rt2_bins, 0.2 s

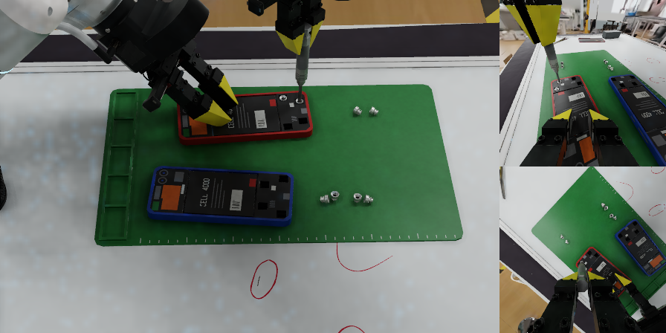R 870 -47 116, -2 -2 -100, -70 72 0, 14. L 846 42 42, -18 -68 -71, -96 26 -1, 25. Camera -4 29 846, 68 -1 -73, -2 -100 0

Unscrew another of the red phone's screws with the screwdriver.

0 128 128 128 128 128 216 255 128 128 128 128 128 128 183
